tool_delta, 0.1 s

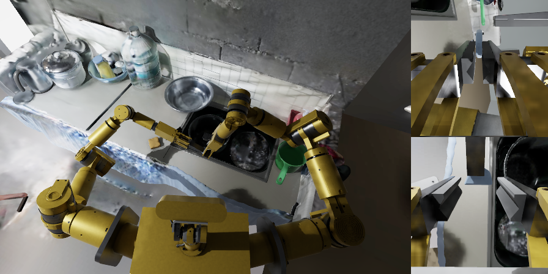R 17 944 532, -23 94 23, 39 -13 91, 44. L -15 965 543, 89 30 -34, 23 -95 -23, 8. Camera 1330, 1 84 54, 100 -1 0

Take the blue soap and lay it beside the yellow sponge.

R500500500500500500499 L503483487505501499492
